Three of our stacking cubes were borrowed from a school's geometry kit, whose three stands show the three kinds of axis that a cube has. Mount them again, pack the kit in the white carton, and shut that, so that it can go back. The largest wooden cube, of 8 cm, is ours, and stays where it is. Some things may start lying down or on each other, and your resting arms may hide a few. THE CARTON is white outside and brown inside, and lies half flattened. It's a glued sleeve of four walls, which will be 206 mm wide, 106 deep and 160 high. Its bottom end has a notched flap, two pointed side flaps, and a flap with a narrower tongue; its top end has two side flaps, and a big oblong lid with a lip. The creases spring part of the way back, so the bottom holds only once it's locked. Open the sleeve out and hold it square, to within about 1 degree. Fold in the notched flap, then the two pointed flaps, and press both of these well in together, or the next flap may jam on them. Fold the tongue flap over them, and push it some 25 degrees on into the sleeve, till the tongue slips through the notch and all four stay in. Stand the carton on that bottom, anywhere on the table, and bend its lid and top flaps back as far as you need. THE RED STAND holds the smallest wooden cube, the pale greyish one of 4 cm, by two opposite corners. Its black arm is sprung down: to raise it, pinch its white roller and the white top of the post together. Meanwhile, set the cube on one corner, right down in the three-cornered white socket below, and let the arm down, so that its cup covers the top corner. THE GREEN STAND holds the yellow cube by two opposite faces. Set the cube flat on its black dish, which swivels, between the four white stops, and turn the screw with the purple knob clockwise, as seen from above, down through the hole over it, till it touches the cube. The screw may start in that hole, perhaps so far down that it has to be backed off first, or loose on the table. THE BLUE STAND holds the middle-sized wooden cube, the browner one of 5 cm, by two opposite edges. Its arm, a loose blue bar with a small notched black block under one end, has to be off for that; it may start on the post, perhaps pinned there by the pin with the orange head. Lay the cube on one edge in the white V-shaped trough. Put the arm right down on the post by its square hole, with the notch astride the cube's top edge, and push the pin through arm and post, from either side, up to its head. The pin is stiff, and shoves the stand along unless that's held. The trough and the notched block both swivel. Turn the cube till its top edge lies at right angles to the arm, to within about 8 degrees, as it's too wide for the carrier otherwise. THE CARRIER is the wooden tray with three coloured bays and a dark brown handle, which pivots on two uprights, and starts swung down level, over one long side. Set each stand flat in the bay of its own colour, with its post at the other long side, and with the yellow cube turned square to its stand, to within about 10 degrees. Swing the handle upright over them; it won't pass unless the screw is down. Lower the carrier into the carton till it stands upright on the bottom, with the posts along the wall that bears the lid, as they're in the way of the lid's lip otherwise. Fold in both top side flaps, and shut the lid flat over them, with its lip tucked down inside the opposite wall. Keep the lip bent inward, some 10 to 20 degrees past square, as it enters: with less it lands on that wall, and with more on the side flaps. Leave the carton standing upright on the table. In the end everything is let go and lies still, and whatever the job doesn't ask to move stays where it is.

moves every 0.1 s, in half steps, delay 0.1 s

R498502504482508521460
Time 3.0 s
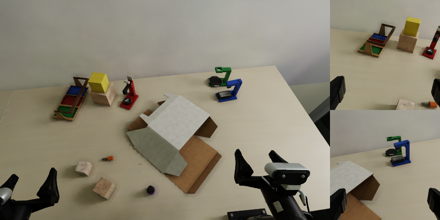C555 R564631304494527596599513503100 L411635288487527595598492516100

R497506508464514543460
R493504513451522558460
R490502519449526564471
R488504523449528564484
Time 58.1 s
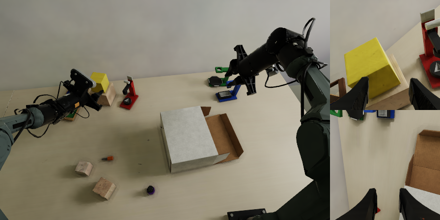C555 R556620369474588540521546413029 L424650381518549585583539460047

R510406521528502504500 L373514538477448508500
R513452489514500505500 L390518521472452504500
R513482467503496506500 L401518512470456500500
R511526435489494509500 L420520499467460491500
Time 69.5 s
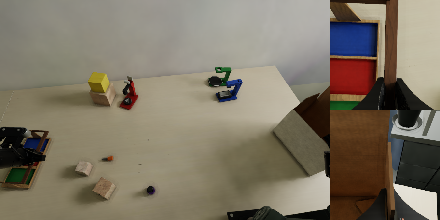C555 R648645305577556531538498407002 L384668314500591542600502497016

R500502502500500500530 L500498502500502500521
R500502500500500500530 L500496506
R500502500500498500520 L500496506
R500504502 L500496506
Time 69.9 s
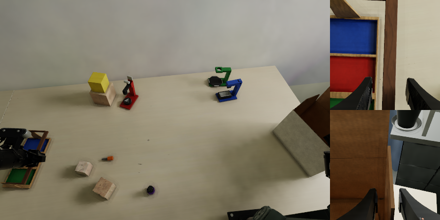C555 R648644305578555531537499407031 L384669313500591542600501498039

R498506502 L500496506
R498506500 L500496506
R498506500
R498506498 L501474492
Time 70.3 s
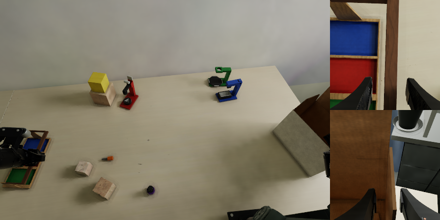C555 R648644305578555531538499407031 L383668314499591542600502497039

R498504500 L499450482
R496504500 L500428474502498500500
R496504500 L500420472
R465482487502500496500 L502446480
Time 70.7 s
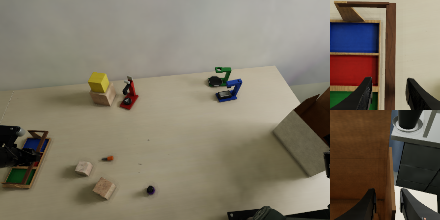C555 R649644305578555531538499408031 L383661312499591542600503496039

R434458475505500490500 L501472490
R415438465507500485500 L500490496
R415428461508502481500 L498492500
R418434497516480479500 L498492500
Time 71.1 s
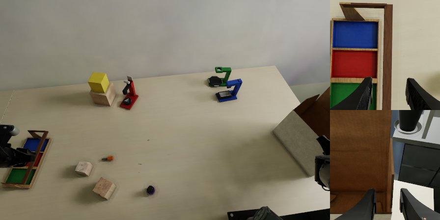C555 R636637301580548535540500408031 L384656310500591542600502497039

R421444534524458482500 L498492500
R413468559519442488500 L500494500
R400490572510434495500
R405506583500436496500
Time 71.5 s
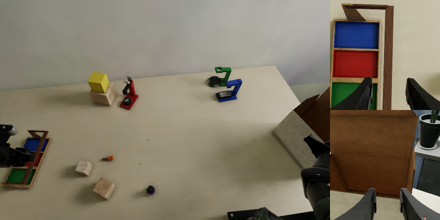C555 R622630308571537559562504422031 L384656310499590543600502498039

R414508591494440496500
R419510604493442493500
R421514612491442493500
R412516615494442496500
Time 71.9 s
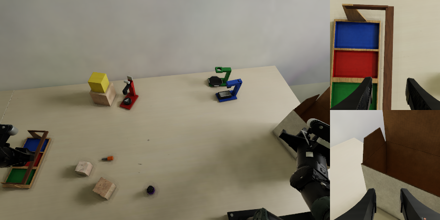C555 R608635323548542577585499448031 L384655310499590543600502498039

R406516617496442496500
R412514621500446496500
R423512626502450498500
R447506638504456498500
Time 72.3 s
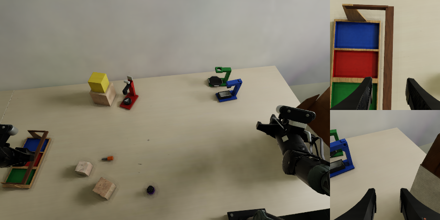C555 R595640340525546585596496473031 L384655310499590543600502498039

R462502645506460498500
R476512649506464498500
R484526647506464498500
R487548637504466500500
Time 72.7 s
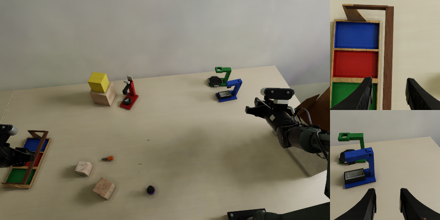C555 R590646366504547588600496498031 L384655310499590543600502498039

R487562629502466500500
R489582615500466502500
R490594603498466502500
R491560565500478502500
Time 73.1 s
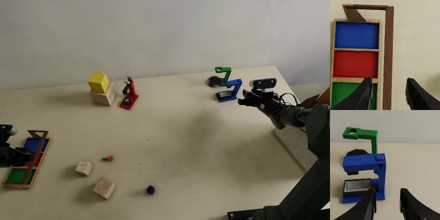C555 R588662386486549586598497517031 L384655310499590543600502498039

R493520534504488502500
R497488516506496502500
R499478514508498501500
R499480512508500501500
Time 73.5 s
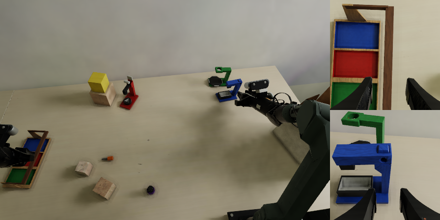C555 R587667389482551584597498522031 L384655310499590543600502498039

R499480510506500500500
R499484508
R502488506
R502490504
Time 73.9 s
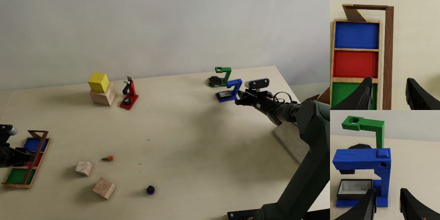C555 R587666390481549585597498523031 L384655310499590543600502498039

R502492502
R500494500
R500496500
hold
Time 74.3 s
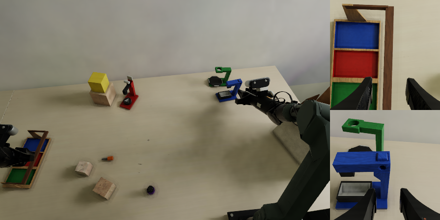C555 R587665390482549585597497523031 L384655310499590543600502498039

hold
hold
R495514516500500500506
R492524527500500502506
R489534533
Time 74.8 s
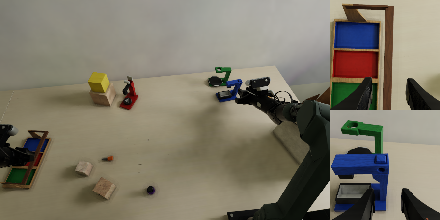C555 R587665392482547586598497522036 L384655310499590543600502498039

R486538529
R486534521
R489528517
R491524515
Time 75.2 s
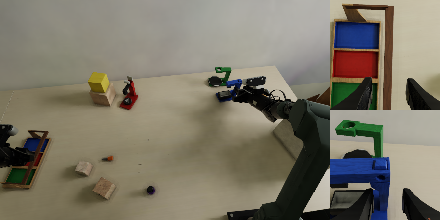C555 R585668397481547586598499522036 L384655310499590543600502498039

R493524515
R495524514
R495526514
R495526512
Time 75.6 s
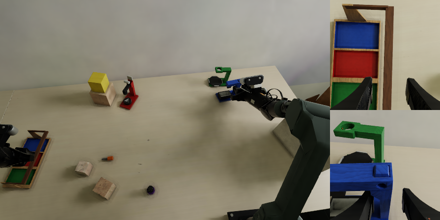C555 R585670400481546587597498523036 L384655310499590543600502498039

R495524508
R496520502
R496518500
R498518498
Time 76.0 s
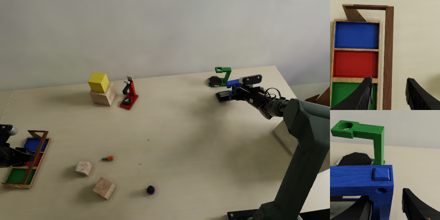C555 R584670401481546587597498523036 L384655310499590543600502498039

R498518498
R498518498496500500463
R498516498496498500463
R498508498498498500479
R498506498498498500488
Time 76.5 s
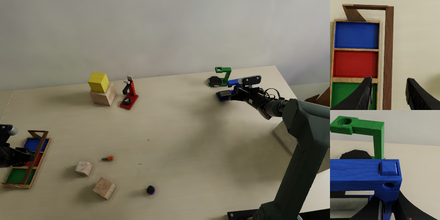C555 R584672401481547586597499522012 L384655310499590543600502498039

R498504498498498498488
R498504498498500498488
R498504498
R500504498
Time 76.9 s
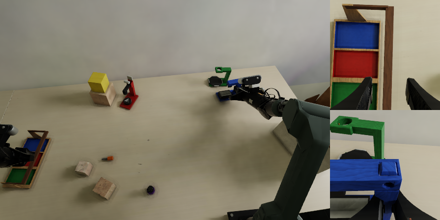C555 R584672401481548586597498523012 L384655310499590543600502498039

R498504498
R498504498
R500504498
R500504498
R500504498
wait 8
R500472498 L526512504489528509507
R498442496 L553524510481554516507
R462436495500488500490 L571528512476572524500
R426432498506476500490 L573530510474578528500
